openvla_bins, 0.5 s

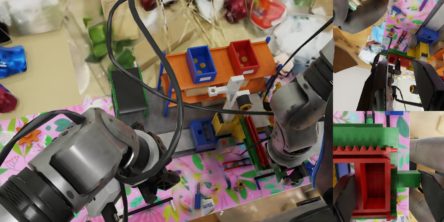R 205 93 692, 15 38 91, 25 88 -41, 64. L 3 83 524, 42 31 85, -46 -74 49, 27. Camera 715, 10 -45 -89

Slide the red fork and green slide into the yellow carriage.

128 128 128 127 128 128 164 128 128 128 128 128 128 89
